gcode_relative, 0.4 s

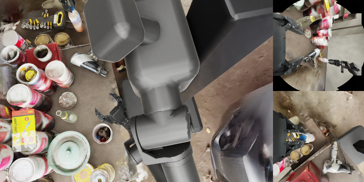R 321 -541 307, 1 0 -100, 55 84 0, 32. L 216 18 280, 57 -75 -34, -80 -60 0, 98. Camera 75 241 1175, -5 -26 -96, -98 17 0

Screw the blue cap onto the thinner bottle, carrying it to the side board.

T1 G91 G1 X-0.7 Y-0.1 Z-45.2 A0.0 B-0.1 C-0.1 S0.0
T2 G91 G1 X0.0 Y0.0 Z0.0 A0.0 B0.0 C0.0 S97.9
